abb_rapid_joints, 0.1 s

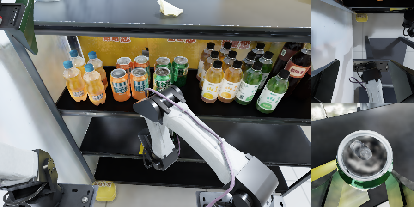R joints 44 174 64 73 65 28, 365 -80 77, 87 -41 -26, -40 -91 10, 65. L joints 18 70 100 -93 8 16, 190 278 608, 46 0 -89, 1 -100 0, 87. Camera -139 -32 790, 71 4 -71, 6 -100 0
T_ROB_R: MoveAbsJ [44.0,173.5,63.8,73.0,64.6,28.0], vmax, fine, tool0;
T_ROB_R: g_MoveTo 65.1;
T_ROB_L: MoveAbsJ [18.0,70.5,99.9,-92.7,8.2,15.7], vmax, fine, tool0;
T_ROB_L: g_MoveTo 87.0;

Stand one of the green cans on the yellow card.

T_ROB_R: MoveAbsJ [41.6,175.3,67.4,79.1,58.2,23.8], vmax, fine, tool0;
T_ROB_R: g_MoveTo 23.2;
